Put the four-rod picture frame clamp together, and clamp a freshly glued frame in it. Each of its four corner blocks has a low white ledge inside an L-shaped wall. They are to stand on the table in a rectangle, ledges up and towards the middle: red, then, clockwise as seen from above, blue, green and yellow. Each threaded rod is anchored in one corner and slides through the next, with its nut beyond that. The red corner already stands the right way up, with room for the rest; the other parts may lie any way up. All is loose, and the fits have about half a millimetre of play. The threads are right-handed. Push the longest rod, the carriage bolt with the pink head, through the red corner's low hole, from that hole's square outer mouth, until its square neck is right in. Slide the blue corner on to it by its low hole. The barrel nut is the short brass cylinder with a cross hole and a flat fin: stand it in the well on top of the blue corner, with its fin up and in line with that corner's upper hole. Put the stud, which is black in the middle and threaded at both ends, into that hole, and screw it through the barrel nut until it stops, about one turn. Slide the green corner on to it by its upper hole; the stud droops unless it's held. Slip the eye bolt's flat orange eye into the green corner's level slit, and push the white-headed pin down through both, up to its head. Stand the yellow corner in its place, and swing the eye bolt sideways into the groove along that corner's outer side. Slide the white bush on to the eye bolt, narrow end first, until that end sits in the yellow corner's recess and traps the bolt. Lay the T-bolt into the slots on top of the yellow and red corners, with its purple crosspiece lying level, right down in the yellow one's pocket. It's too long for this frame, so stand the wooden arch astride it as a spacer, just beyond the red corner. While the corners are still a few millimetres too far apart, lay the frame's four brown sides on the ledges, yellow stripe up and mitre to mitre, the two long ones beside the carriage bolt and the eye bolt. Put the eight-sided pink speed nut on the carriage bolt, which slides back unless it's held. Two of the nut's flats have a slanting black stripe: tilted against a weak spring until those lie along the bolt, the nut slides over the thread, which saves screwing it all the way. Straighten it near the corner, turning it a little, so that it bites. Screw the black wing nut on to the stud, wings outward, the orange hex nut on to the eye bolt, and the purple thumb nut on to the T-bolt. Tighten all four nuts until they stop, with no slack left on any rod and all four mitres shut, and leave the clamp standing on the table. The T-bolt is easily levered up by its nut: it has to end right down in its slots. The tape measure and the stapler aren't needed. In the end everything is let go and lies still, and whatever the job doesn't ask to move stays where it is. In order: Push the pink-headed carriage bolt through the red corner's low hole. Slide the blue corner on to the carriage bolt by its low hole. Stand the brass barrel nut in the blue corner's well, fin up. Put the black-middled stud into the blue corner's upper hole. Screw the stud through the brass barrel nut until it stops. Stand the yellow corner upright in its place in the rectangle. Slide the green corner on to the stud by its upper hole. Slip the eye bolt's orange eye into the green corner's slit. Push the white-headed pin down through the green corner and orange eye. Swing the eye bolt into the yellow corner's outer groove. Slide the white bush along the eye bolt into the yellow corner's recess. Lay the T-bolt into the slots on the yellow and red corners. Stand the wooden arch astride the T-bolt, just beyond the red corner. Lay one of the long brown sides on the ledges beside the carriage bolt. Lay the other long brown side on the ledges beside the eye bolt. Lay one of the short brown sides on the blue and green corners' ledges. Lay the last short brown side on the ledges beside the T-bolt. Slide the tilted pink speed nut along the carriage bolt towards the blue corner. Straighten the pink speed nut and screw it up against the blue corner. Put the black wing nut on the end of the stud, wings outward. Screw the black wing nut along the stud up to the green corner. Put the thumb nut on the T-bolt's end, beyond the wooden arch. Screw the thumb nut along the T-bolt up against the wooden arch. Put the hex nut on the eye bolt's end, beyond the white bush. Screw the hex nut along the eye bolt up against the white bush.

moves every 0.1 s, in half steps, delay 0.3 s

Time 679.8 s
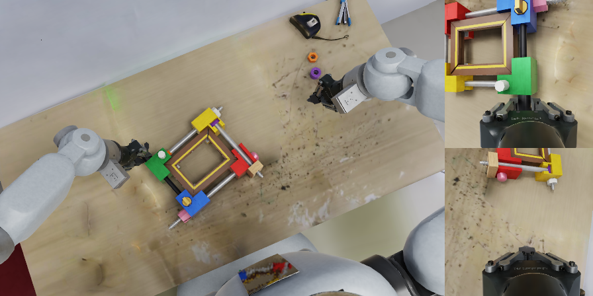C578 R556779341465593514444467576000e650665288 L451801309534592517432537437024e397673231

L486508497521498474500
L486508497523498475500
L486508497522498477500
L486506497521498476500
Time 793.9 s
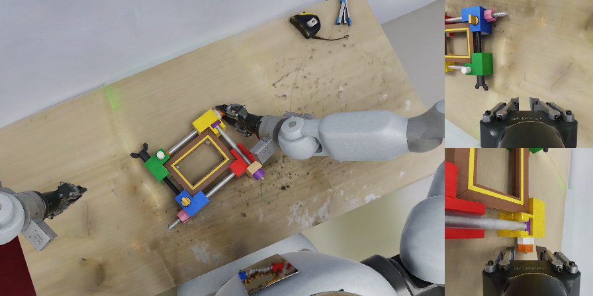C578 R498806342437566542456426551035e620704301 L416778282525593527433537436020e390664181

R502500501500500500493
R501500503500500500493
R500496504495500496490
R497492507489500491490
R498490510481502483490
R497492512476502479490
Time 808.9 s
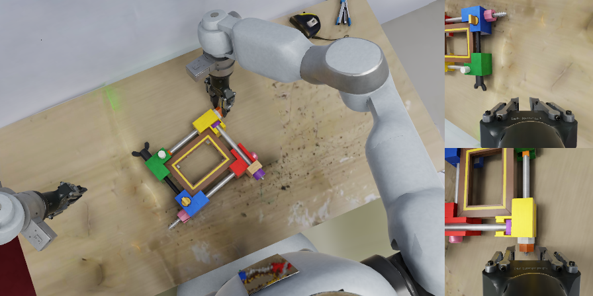C578 R500806340501595468437526573037e565690322 L416778282525593527433537436020e390664181

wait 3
R497498492506500507500
R494496482511500511500
R498496478517498516500
R497496481523498522500
R503498482523498522500
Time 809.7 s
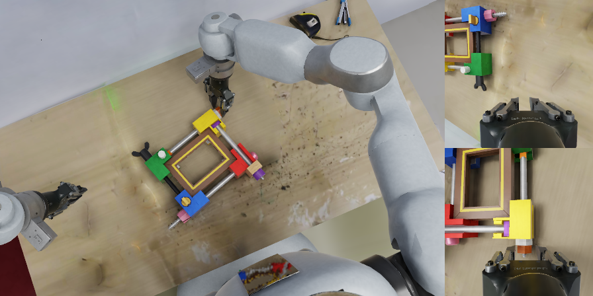C578 R499806340498596471437521575037e569690322 L416778282525593527433537436020e390664181

R505502483523496522500
R504502484523496522500
R506502485523498522500
R505502487523498522500
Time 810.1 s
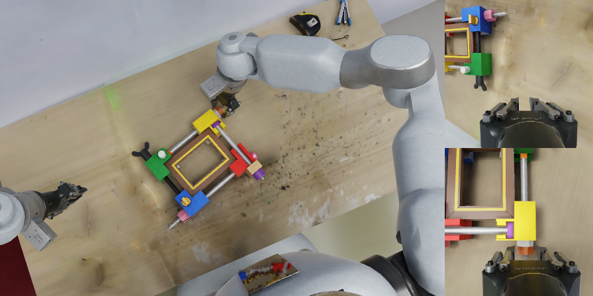C578 R498806340483598489436497576037e586689323 L416778282525593527433537436020e390664181

R506504485523498522500
R505504487523500522500
R506506485521500522500
R506506490523498522500
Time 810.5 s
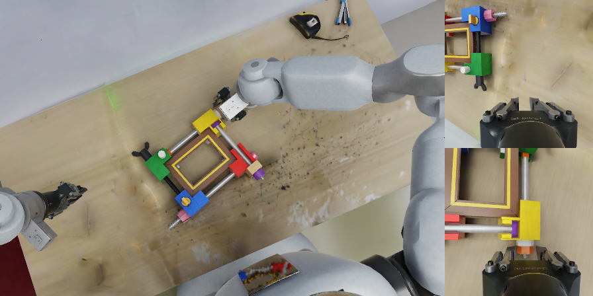C578 R498806341467594508437471573037e600690319 L416778282525593527433537436020e390664181

R508508490524498521500
R509508489522500520500
R506508492521500522500
R506504496517500516500
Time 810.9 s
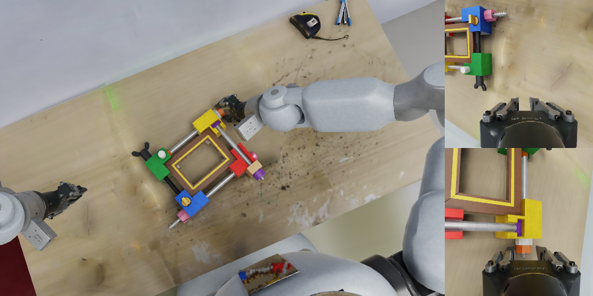C578 R498806342451583526444447564037e611694313 L416778282525593527433537436020e390664181

R507502499513500510500
R502500501507500505500
R505506498
R503502499500500500481
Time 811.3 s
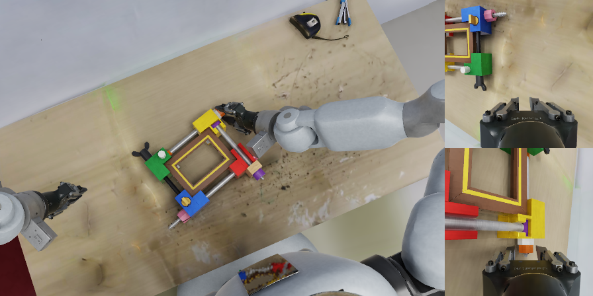C578 R498806341441572537452432556037e616697308 L416778282525593527433537436020e390664181

R503502499500500500481
R503502499500500500487
R501500498500500500493
R501500498500500500493
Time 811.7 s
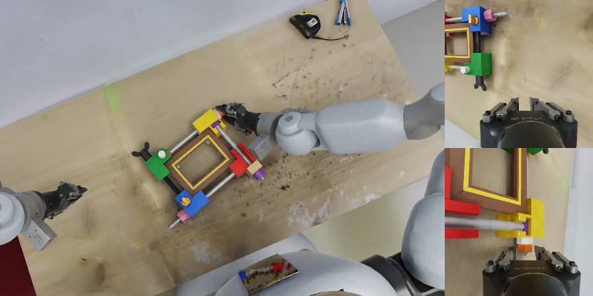C578 R498806342439569539454429553029e616698308 L416778282525593527433537436020e390664181

R501500498500500500493
R499496502493500495490
R498494506489500491490
R496494509483500484490
R497494512476500479490
R498494514474500479490
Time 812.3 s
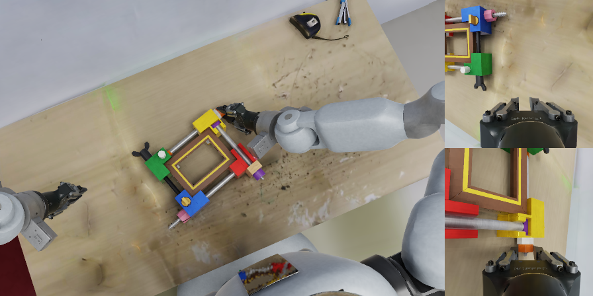C578 R498806342441572537452432556026e616697309 L416778282525593527433537436020e390664181

R500496515476500479490
R500496515477500478490
R501498518477500478490
R503498519477502478490
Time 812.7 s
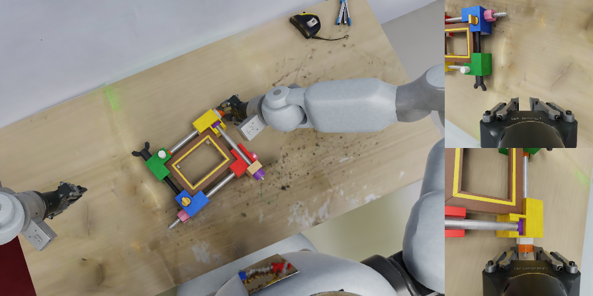C578 R499806342452584524444449565026e611693313 L416778282525593527433537436020e390664181

R504500521477502478490
R504500521477502478490
R506502522479502478490
R506502522479502476490
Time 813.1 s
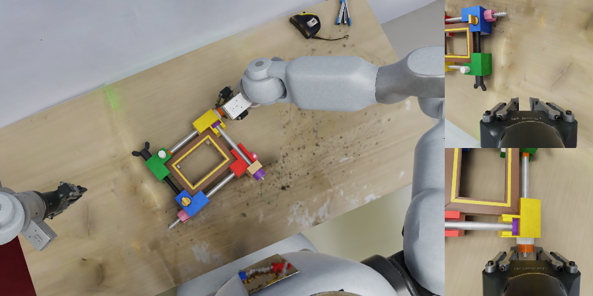C578 R499806341468595503436476573026e599690319 L416778282525593527433537436020e390664181

R507502525478502476490
R507502520478502476490
R508502518478502476490
R507502516487502484490
